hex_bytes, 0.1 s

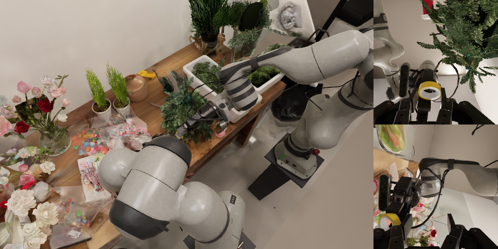R -30 701 400, -81 15 -57, 3 -96 -29, 62. L -45 764 415, 76 -27 59, -63 -10 77, 40. Camera 1049, 0 85 53, 100 0 0

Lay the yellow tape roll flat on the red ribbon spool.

7FA83681E7D97F07FD4BE7227EB7AD83F707849FC8
